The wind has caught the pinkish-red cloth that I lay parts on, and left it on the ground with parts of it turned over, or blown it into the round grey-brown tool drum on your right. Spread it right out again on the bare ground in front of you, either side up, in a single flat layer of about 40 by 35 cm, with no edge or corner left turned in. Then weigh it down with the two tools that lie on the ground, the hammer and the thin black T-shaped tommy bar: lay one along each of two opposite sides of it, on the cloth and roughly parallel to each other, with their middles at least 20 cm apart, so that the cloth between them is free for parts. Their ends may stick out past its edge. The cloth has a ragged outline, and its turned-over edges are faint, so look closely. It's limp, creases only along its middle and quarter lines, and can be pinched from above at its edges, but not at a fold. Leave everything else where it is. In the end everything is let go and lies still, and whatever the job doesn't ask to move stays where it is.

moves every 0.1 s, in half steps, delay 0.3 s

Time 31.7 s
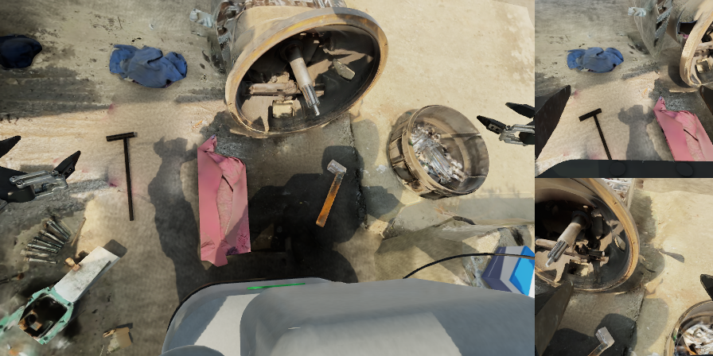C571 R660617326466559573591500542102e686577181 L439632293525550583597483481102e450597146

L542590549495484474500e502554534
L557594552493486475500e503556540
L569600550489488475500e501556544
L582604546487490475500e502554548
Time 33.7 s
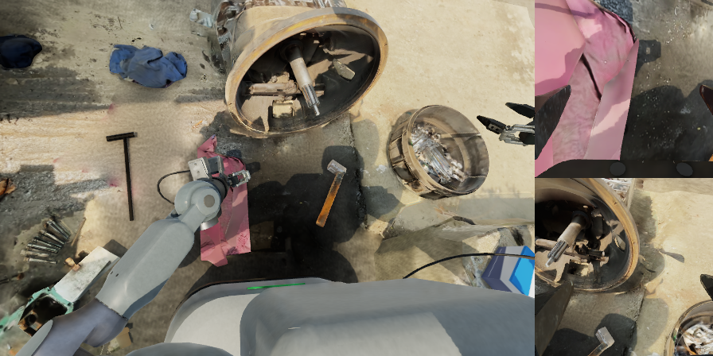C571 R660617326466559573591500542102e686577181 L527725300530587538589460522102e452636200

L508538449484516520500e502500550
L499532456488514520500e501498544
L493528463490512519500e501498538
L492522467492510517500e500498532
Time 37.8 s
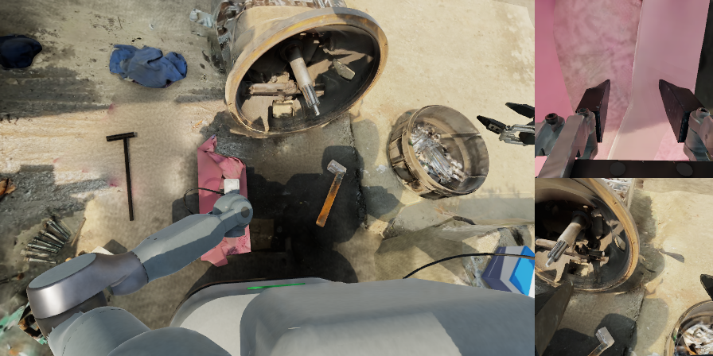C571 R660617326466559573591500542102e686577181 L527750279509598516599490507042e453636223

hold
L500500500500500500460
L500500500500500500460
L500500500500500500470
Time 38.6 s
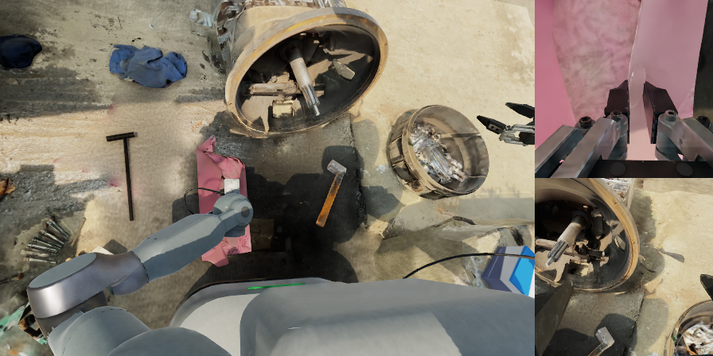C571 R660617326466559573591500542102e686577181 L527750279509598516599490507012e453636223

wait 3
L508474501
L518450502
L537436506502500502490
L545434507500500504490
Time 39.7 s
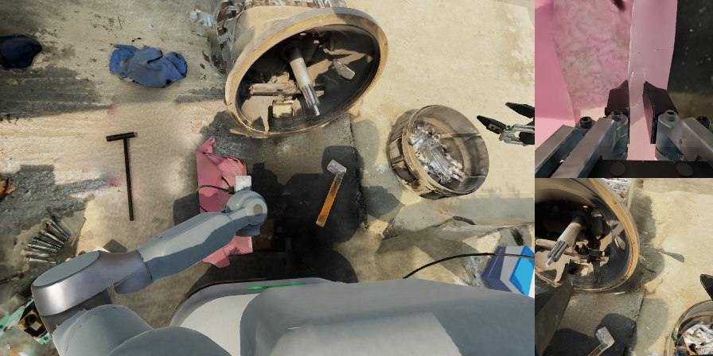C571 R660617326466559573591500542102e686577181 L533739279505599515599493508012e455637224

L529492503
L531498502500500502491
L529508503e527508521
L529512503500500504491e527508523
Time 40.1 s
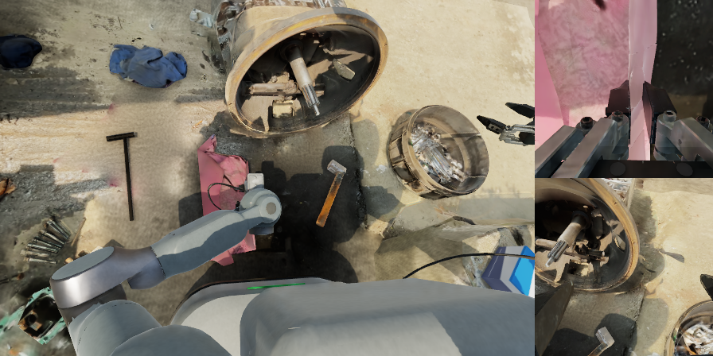C571 R660617326466559573591500542102e686577181 L540735280504599515600495508011e460640227

L527512503
L526510501
L518516500
L516520500498500502491
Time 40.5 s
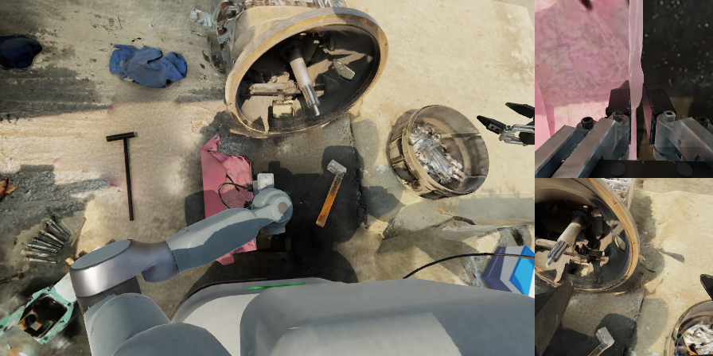C571 R660617326466559573591500542102e686577181 L546737281502599515600497508010e465642230

L514522498
L512518499500500502492
L508518499
L506520499
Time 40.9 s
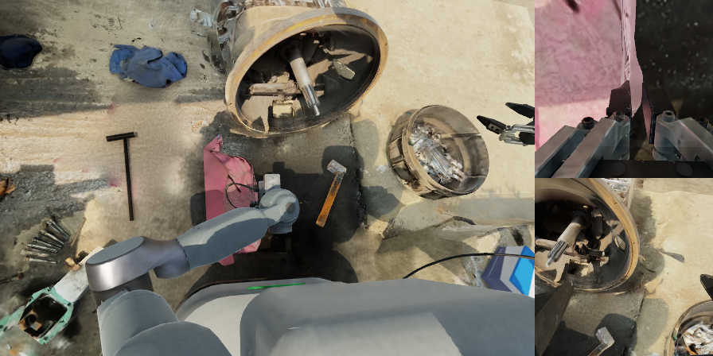C571 R660617326466559573591500542102e686577181 L549740281502599515600497508010e469643231

L498520498498500504492
L492520497499500506492
L490522497499500506492
L488524497e503498512
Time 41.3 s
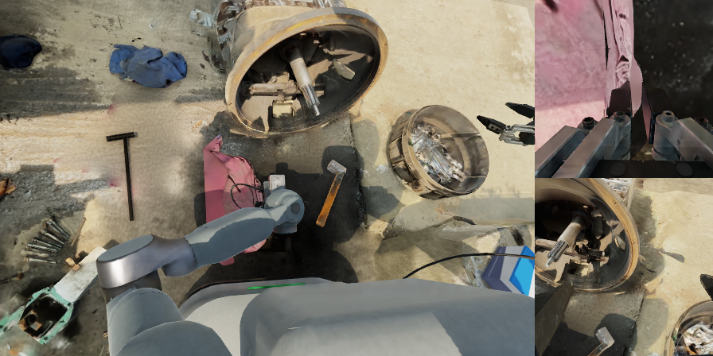C571 R660617326466559573591500542102e686577181 L553741282503599515600496507009e473644232

L488526497e502496514
L488528497
L500500500500500500492
L500500500
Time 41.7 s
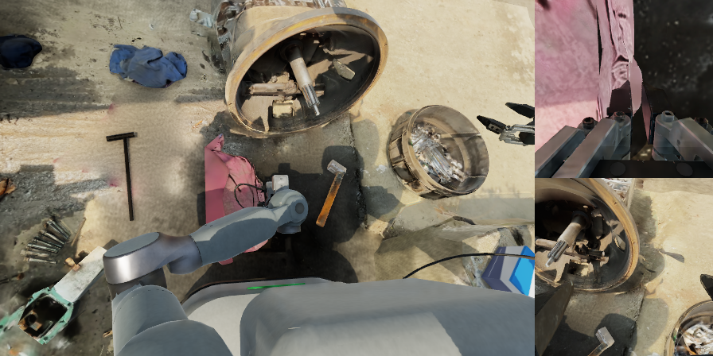C571 R660617326466559573591500542102e686577181 L555742282501599515600497507009e475644233

L498494496
L498492496
L500494496
L504498498
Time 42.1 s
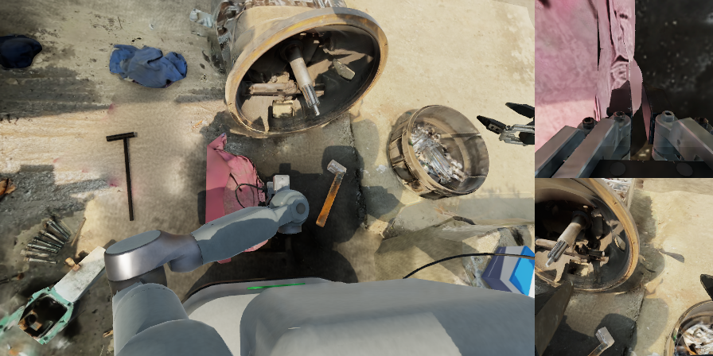C571 R660617326466559573591500542102e686577181 L555742282501599515600498507009e475644234

hold
hold
L504502498
L508504497498500502492
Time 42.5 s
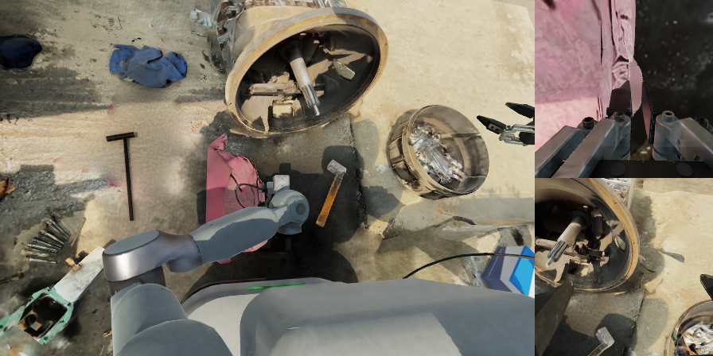C571 R660617326466559573591500542102e686577181 L555741281501599515600498507009e475644234

L510504499
L512504501500500504492
L504502502
L506502501
L504504503500498502492e506496519
L508504503e511496523
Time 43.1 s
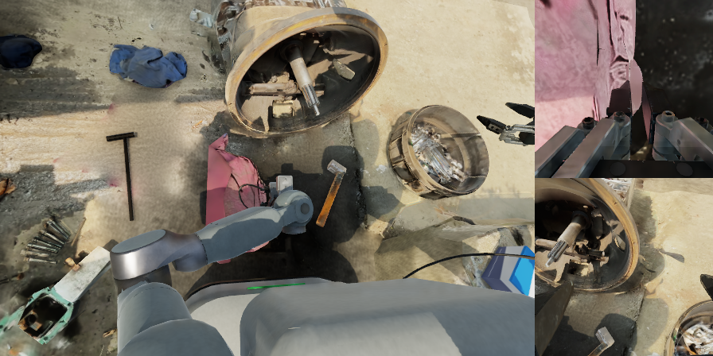C571 R660617326466559573591500542102e686577181 L557742281499599515600500507009e477645235

L508504503500502504492
L504502502
L506502501498500502492
L506504503498500504492
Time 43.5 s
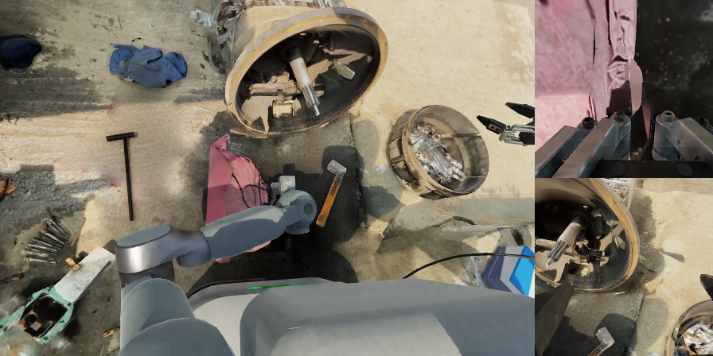C571 R660617326466559573591500542102e686577181 L558742281497599515600501508009e479645237

L508504503
L508504503500500504492e511494521
L504502503e505492524
L504502503
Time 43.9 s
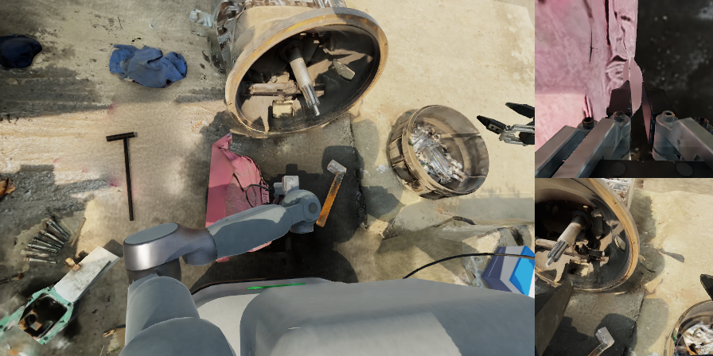C571 R660617326466559573591500542102e686577181 L560743281496599514600503508010e482645239

L504506503
L506506503500500502492
L506506503500500504492
L504504503e510494519
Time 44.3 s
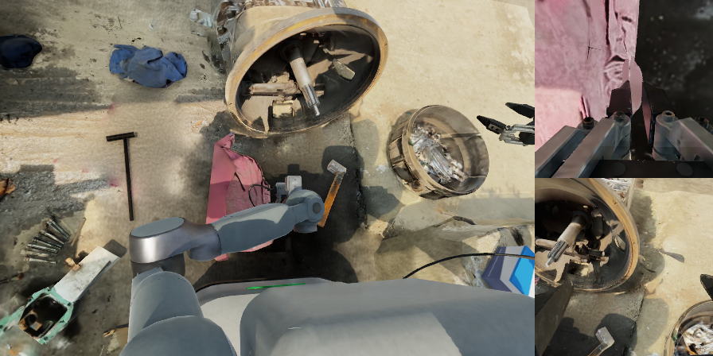C571 R660617326466559573591500542102e686577181 L561744281494599514600505508010e484644241

L504504503e507492521
L507504505500500502492
L506506503500500504492
L508506503
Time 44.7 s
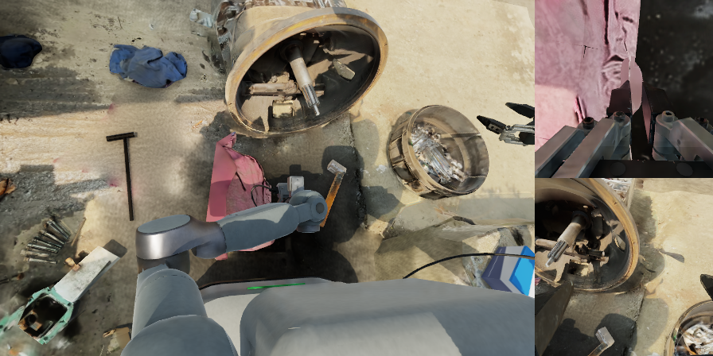C571 R660617326466559573591500542102e686577181 L562745281493599513599506508010e486644243

L504506503
L506506503e508494517
L500500500
L500500500
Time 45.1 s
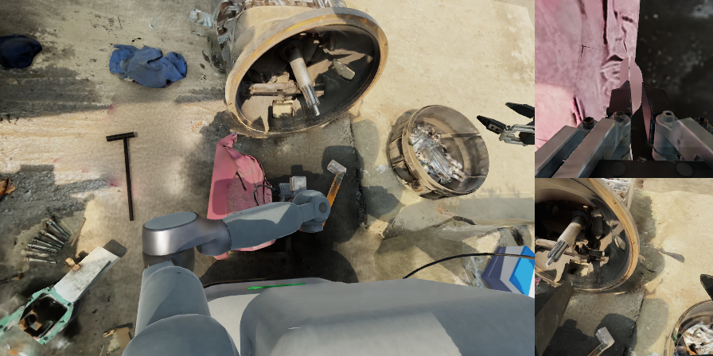C571 R660617326466559573591500542102e686577181 L563746281491599513599508508009e488644245

hold
hold
hold
L502502500500500500531
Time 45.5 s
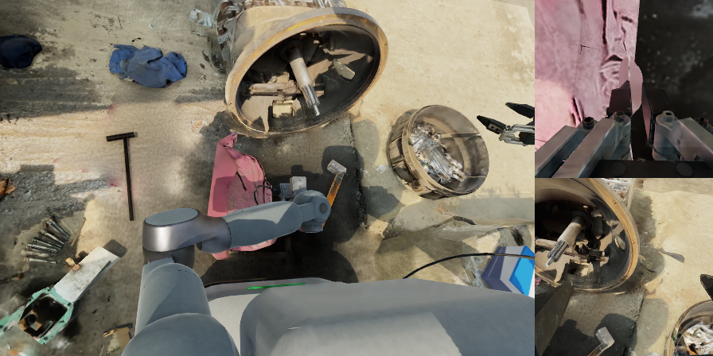C571 R660617326466559573591500542102e686577181 L563746281491599513599508508009e488643246

L500500500500498500531
L498500500500498500525
L498500500498500500508
hold
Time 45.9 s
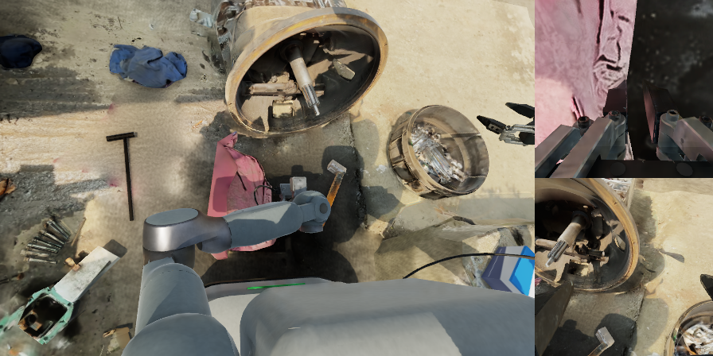C571 R660617326466559573591500542102e686577181 L563746281491599513599508509031e488643246

hold
hold
hold
L500472502
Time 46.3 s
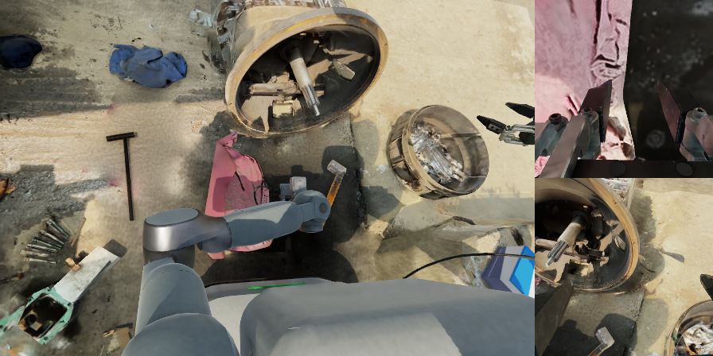C571 R660617326466559573591500542102e686577181 L563746281491599513599508508039e488643246

L500444500
L501428508
L495430511
L497458508e481482524
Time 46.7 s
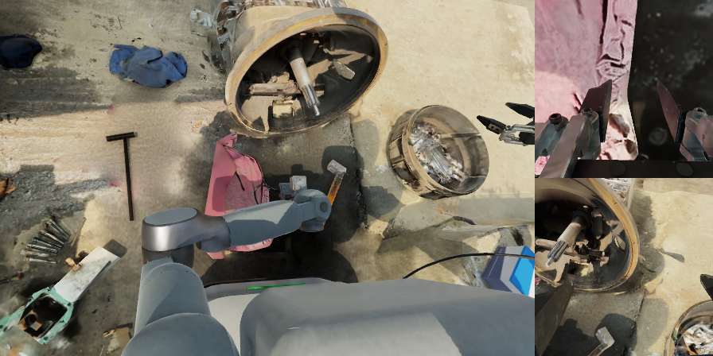C571 R660617326466559573591500542102e686577181 L562743281490599512599509509039e487642247

L502484502e492488519
hold
hold
hold
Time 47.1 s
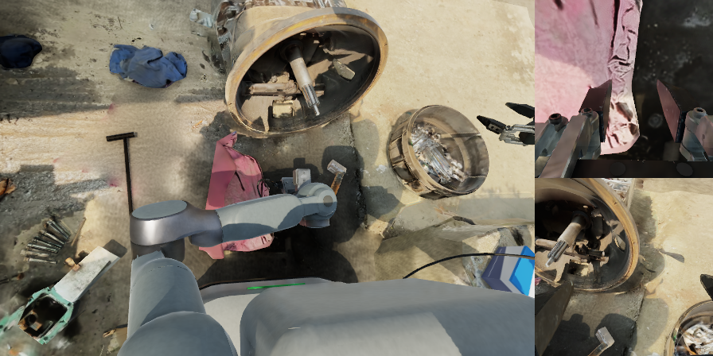C571 R660617326466559573591500542102e686577181 L561732283491599512599508509039e483640250

hold
L482508516504504500500e484494502
L431524559510512501500e447478508
L367536599513522505500e405458514
L328532607511526507500e387442514
L331520587507522507500e394438507
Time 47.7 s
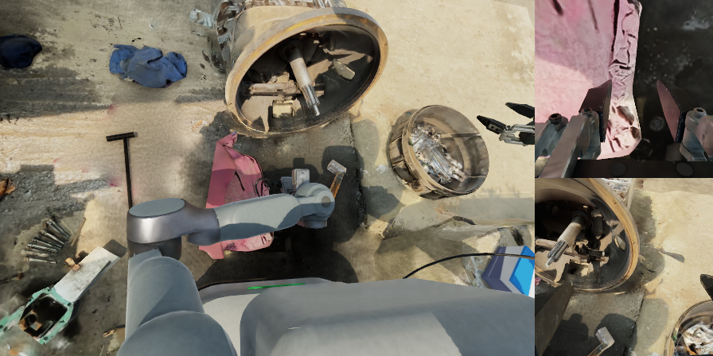C571 R660617326466559573591500542102e686577181 L559733285492599515600507506039e479638251

L383510550502514504500e430456502
L454502518e472482499
L494500501
L504500498
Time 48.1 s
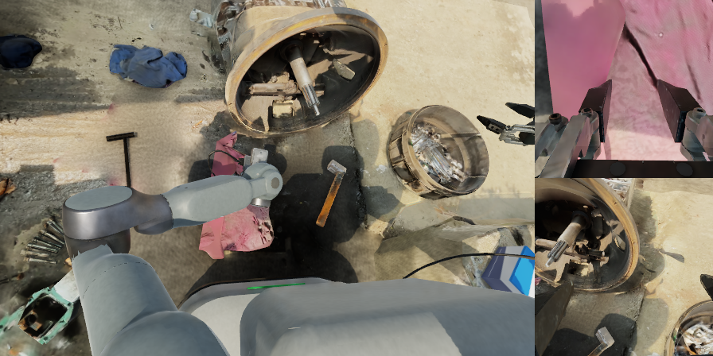C571 R660617326466559573591500542102e686577181 L528739303492597522599510490039e461629252

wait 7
L502504500
L500508500
L496510500
L494510501
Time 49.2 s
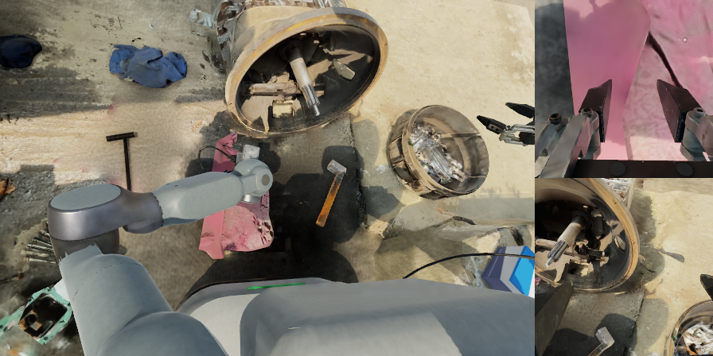C571 R660617326466559573591500542102e686577181 L525739305493597522599510489039e457627252

L496510500
L496512498
L494512499e503494510
L494510499e503494512
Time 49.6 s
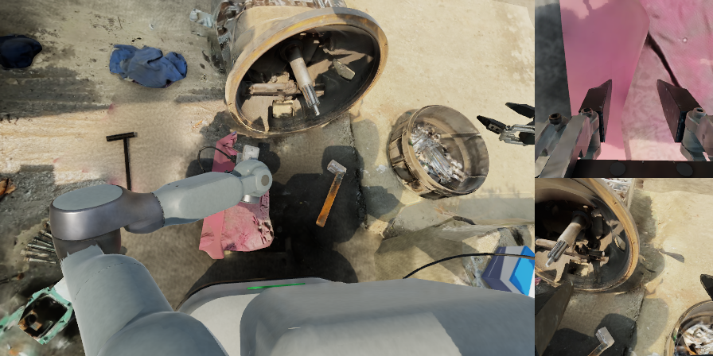C571 R660617326466559573591500542102e686577181 L525741305493597522599510488039e458627252

L495508505
L495508505
L494510503
L494510501
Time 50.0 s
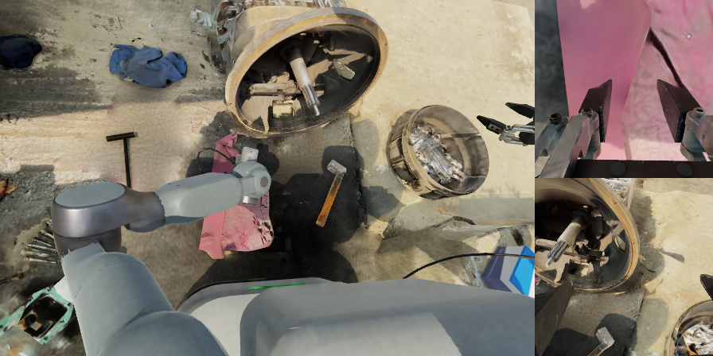C571 R660617326466559573591500542102e686577181 L525743304493597522599510488039e458627253

L496510500
L496510500
L496510500
L496512498
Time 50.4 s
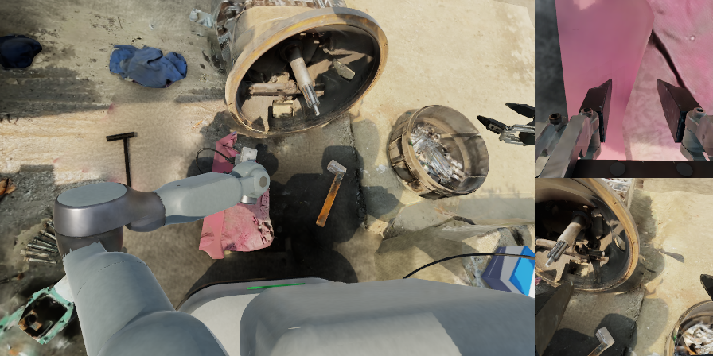C571 R660617326466559573591500542102e686577181 L524744305493597522599510488039e459627253

L496512498
L494512501
L496510500
L496510500
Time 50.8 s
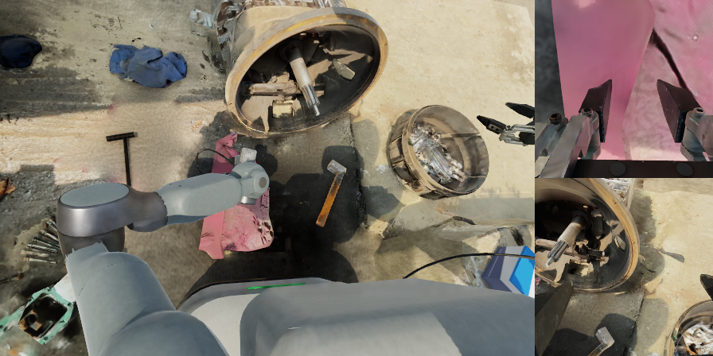C571 R660617326466559573591500542102e686577181 L524746305493597522599510488039e459627253

L498510498
L496512498
L496512498e505498509
L494512499e505498509
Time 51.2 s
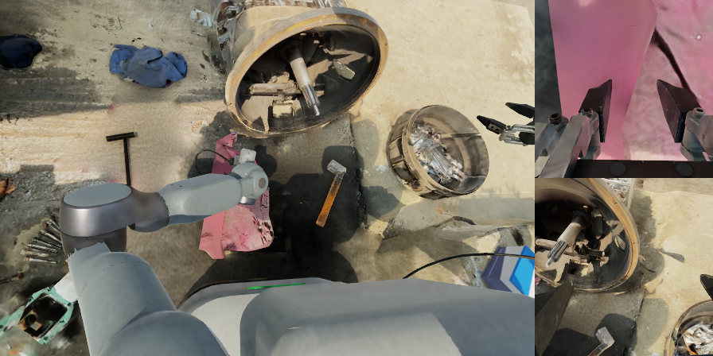C571 R660617326466559573591500542102e686577181 L524748305493597522599510488039e460628253

L500500500
L500500500
hold
hold
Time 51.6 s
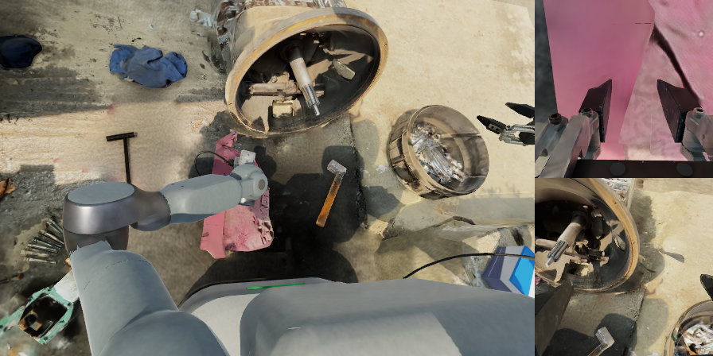C571 R660617326466559573591500542102e686577181 L524750304493597522599510488039e461628254

L498502500500500500462
L496502500500500500462
L496500500500500500473
L498500502500500500490
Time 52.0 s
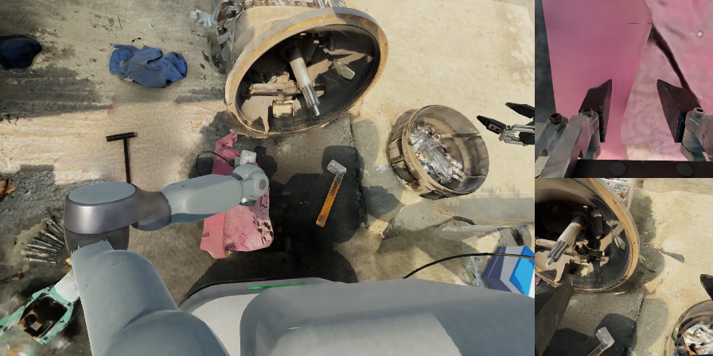C571 R660617326466559573591500542102e686577181 L524750304493597522599510488033e461628254

L498500502500500500490
L498500500500500500490
hold
hold
